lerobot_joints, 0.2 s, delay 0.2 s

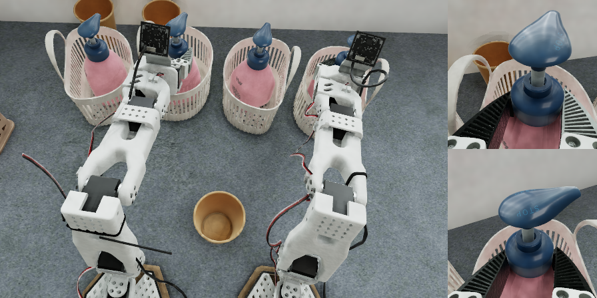R joints 10 19 0 1 -89, 352 -216 136, 90 -26 -35, -27 -96 2, 35. L joints 2 16 5 -1 -89, 357 66 133, 94 -12 -33, -13 -99 -2, 35. Camera -13 4 553, 43 -5 -90, 2 -100 6
{"right_j1.pos": 9.9, "right_j2.pos": 18.9, "right_j3.pos": 0.4, "right_j4.pos": 1.4, "right_j5.pos": -89.0, "right_grip.pos": 30, "left_j1.pos": 1.9, "left_j2.pos": 16.4, "left_j3.pos": 4.7, "left_j4.pos": -1.2, "left_j5.pos": -89.1, "left_grip.pos": 31}

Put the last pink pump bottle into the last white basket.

{"right_j1.pos": 9.1, "right_j2.pos": 21.3, "right_j3.pos": 4.4, "right_j4.pos": -4.8, "right_j5.pos": -89.5, "right_grip.pos": 51, "left_j1.pos": 1.0, "left_j2.pos": 17.2, "left_j3.pos": 11.2, "left_j4.pos": -7.8, "left_j5.pos": -89.1, "left_grip.pos": 51}
